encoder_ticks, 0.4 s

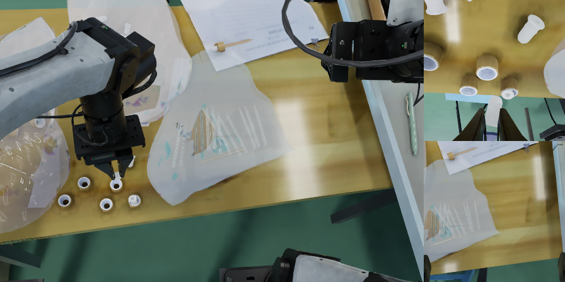R joints -13 78 98 -84 -5 -12, 278 -299 314, 46 -1 -89, 1 -100 2, 98. L joints -37 112 80 -74 18 -46, 203 32 71, -39 -9 -91, 21 -98 1, 12. Camera -1 -6 719, 36 -18 -91, -7 -98 17
1903,2935,3168,1096,1993,1910,98,1626,3320,2956,1207,2256,1523,12

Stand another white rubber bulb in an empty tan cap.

1903,2935,3168,1096,1993,1910,98,1616,3332,2963,1206,2245,1507,8
